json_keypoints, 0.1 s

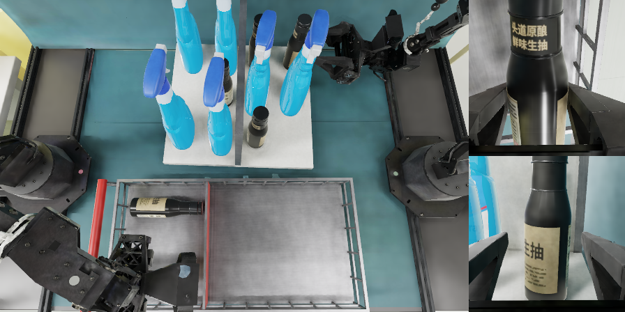R 301 -195 122, 0 96 27, 100 -1 2, 57. L -230 185 126, -15 3 -99, -99 2 15, 40. Camera -140 5 688, 28 1 -96, 0 -100 0
{"right": {"points": [300.7, -310.2, 89.5, 262.3, -194.4, 120.9, 339.3, -194.9, 122.5]}, "left": {"points": [-211.2, 181.3, 244.6, -259.0, 185.5, 130.6, -200.1, 184.4, 121.5]}}

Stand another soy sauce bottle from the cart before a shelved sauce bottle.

{"right": {"points": [299.5, -311.5, 87.3, 262.2, -195.2, 118.8, 339.9, -196.6, 120.1]}, "left": {"points": [-209.0, 179.3, 262.3, -239.2, 179.5, 145.8, -219.5, 179.4, 142.4]}}
